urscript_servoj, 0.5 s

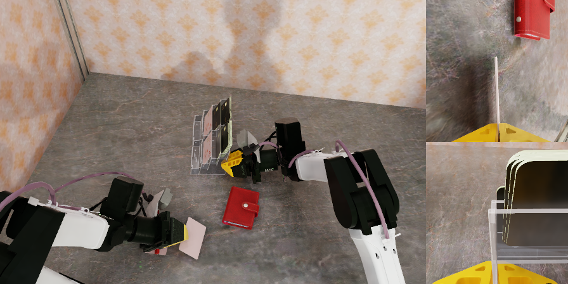R joints 25 147 98 14 -70 -34, 436 72 44, -15 97 -20, 99 15 1, 2. L joints -9 77 16 11 43 -35, 222 139 38, 29 -76 -58, -4 -62 78, 1. Camera -193 -1 868, 64 11 -76, 17 -99 0
servoj([0.4402, 2.5685, 1.7130, 0.2518, -1.2211, -0.5926]) # right
rq_move(249) # right
servoj([-0.1603, 1.3455, 0.2708, 0.1881, 0.7452, -0.6051]) # left
rq_move(253) # left

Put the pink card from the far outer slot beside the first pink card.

rq_move(255) # right
servoj([-0.1493, 1.3471, 0.2688, 0.1838, 0.7524, -0.5942]) # left
rq_move(212) # left
